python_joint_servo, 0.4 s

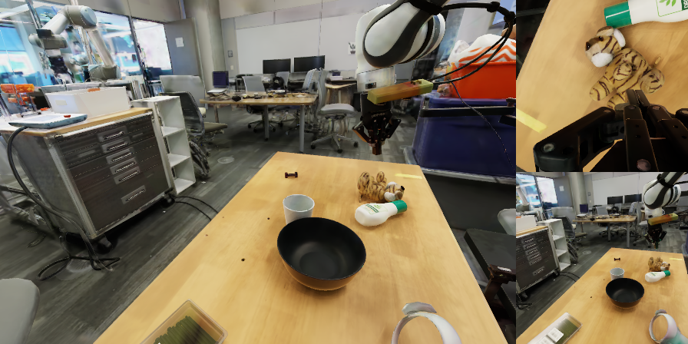R joints -35 19 -2 -115 -5 125 27, 440 -345 155, -17 4 -98, 85 50 -13, 0. Camera 482 349 394, 40 -81 -43, -90 -42 -5
arm.servo_j([-0.610, 0.326, -0.031, -2.005, -0.095, 2.182, 0.468])
arm.gripper.move(0.000)

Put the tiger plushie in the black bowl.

arm.servo_j([-0.658, 0.304, -0.004, -2.087, -0.076, 2.293, 0.183])
arm.gripper.move(0.050)
